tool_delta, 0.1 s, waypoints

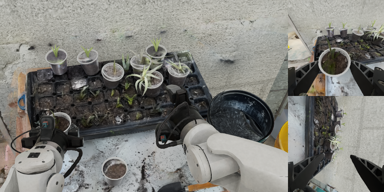R 82 717 562, -31 37 87, -13 -93 35, 78. L -215 793 525, -2 53 85, 100 0 2, 63. Camera 951, 1 78 63, 100 -2 0

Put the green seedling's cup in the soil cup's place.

R499500500500501500499 L550479523501500499493
